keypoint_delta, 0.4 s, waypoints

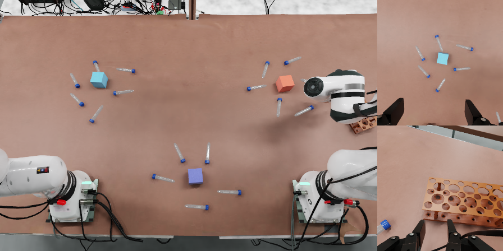R 682 949 493, 71 66 23, 41 -11 -91, 36. L -479 545 628, -1 100 -6, 100 2 8, 89. Camera 1045, -1 94 35, 100 1 0

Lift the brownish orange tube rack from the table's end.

R543572518519474506508486510
